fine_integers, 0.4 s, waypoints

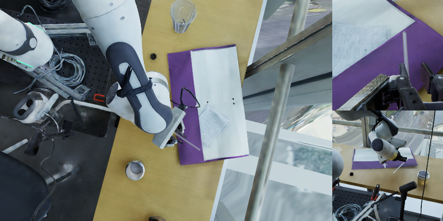R 648 -195 59, 72 -26 -64, -32 -95 3, 24. Camera 569 -139 867, -1 4 -100, 97 25 0
64804,-19547,5917,26755,-4233,12433,2403

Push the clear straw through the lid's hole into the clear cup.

64968,-19553,5664,26750,-4226,12432,2427
